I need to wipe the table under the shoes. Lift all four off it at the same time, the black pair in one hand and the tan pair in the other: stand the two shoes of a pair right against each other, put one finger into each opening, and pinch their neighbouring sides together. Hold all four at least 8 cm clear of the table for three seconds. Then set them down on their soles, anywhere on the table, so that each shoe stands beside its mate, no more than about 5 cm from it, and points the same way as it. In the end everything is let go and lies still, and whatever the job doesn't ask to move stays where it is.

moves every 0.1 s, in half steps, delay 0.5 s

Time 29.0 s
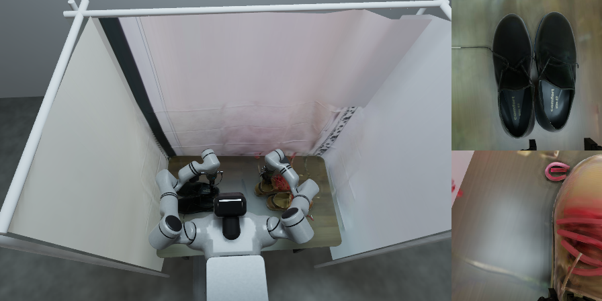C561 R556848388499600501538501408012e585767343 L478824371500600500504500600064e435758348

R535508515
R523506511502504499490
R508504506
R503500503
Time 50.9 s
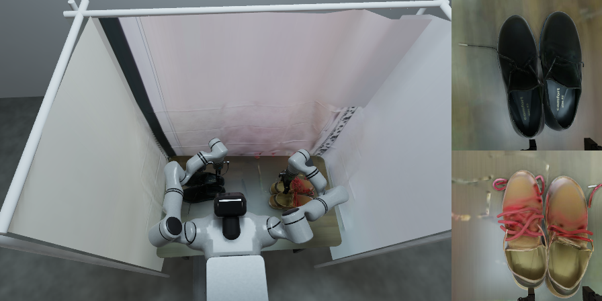C561 R575823370500600499506499400064e607754332 L486823384500600499505501600064e445748353

hold
hold
hold
hold
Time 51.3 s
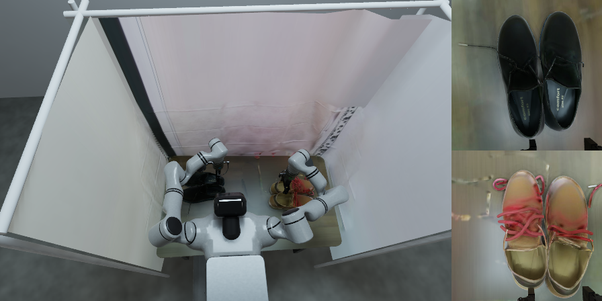C561 R575823370500600499506499400064e607754332 L486823384500600499505501600064e445748353

done
